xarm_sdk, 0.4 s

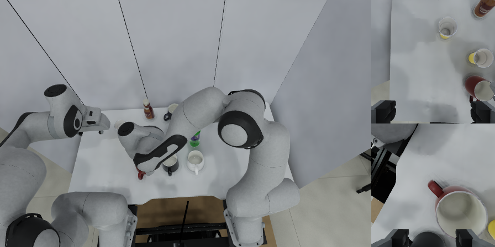R 233 161 146, -11 -6 -99, 86 50 -12, 47. L 323 371 314, 0 1 -100, 2 -100 -1, 78. Camera -151 -41 1105, 53 -1 -85, -6 -100 -2
right.set_servo_cartesian([233.4, 161.4, 146.0, -173.0, 0.1, 120.1])
right.set_gripper_position(513)
left.set_servo_cartesian([323.3, 370.8, 313.7, -179.6, 0.1, 0.9])
left.set_gripper_position(848)

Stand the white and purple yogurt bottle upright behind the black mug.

right.set_servo_cartesian([230.9, 170.6, 100.0, -173.0, 0.1, 120.2])
right.set_gripper_position(528)
left.set_servo_cartesian([324.2, 370.8, 314.1, -179.6, -0.2, 0.9])
left.set_gripper_position(846)
